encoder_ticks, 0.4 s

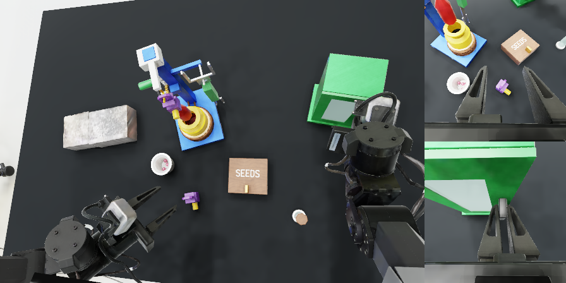R joints 4 86 -51 -21 -13 8, 449 -340 122, 75 -15 -64, -20 -98 0, 9. L joints -65 85 -35 -37 28 11, 277 35 170, 63 -57 -53, -67 -74 0, 44. Camera 302 -190 703, 17 24 -96, 5 -97 -23
2089,3024,1471,1811,1902,2144,9,1306,3012,1647,1622,2370,2177,44

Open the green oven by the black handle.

2238,3032,1452,1891,1613,2341,0,1306,3012,1647,1622,2370,2177,45
